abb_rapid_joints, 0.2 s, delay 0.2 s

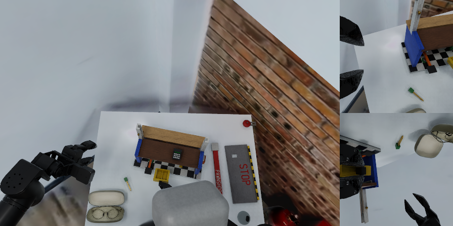R joints 40 -13 16 -120 92 -32 -5, 239 64 117, 61 78 -15, 21 1 98, 16. L joints -95 113 -104 -134 -6 -4 -51, 350 350 225, 40 -29 -87, -80 35 -49, 47. Camera 75 47 1248, 41 -1 -91, 1 -100 2
T_ROB_R: MoveAbsJ [39.7,-12.7,16.1,-119.6,91.6,-31.9,-4.8], vmax, fine, tool0;
T_ROB_R: g_MoveTo 15.7;
T_ROB_L: MoveAbsJ [-94.8,112.6,-103.9,-133.6,-5.6,-3.5,-51.0], vmax, fine, tool0;
T_ROB_L: g_MoveTo 47.0;

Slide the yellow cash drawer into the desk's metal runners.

T_ROB_R: MoveAbsJ [33.5,-11.8,27.0,-113.4,100.8,-21.0,-12.2], vmax, fine, tool0;
T_ROB_R: g_MoveTo 0.0;
T_ROB_L: g_MoveTo 47.7;
